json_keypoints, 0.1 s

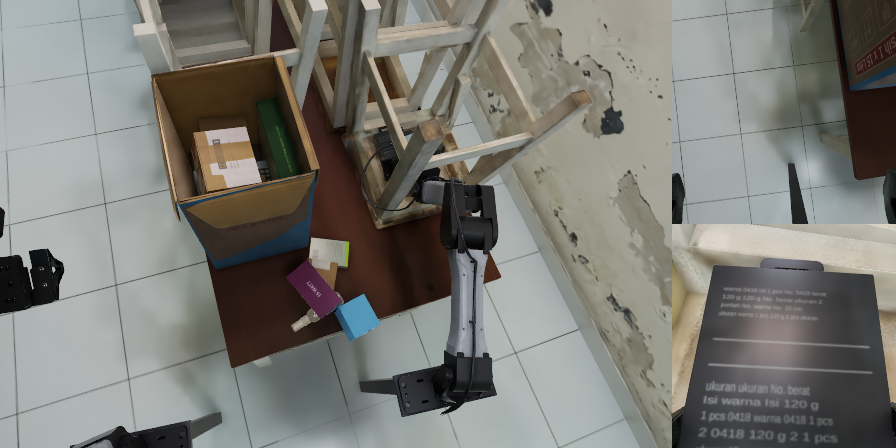R 634 -404 68, 81 6 -59, 17 -98 13, 92. L 274 353 504, 46 1 -89, 1 -100 0, 98. Camera 61 13 1082, 35 -17 -92, -19 -97 11
{"right": {"points": [537.6, -412.1, 138.9, 624.9, -349.5, 61.4, 643.8, -459.2, 75.5]}, "left": {"points": [219.1, 352.5, 611.0, 274.2, 294.2, 504.0, 273.3, 412.3, 504.4]}}

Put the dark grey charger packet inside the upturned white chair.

{"right": {"points": [528.0, -413.3, 134.5, 608.3, -352.1, 50.3, 628.2, -456.9, 61.4]}, "left": {"points": [219.0, 352.5, 611.1, 274.2, 294.1, 504.2, 273.2, 412.3, 504.5]}}
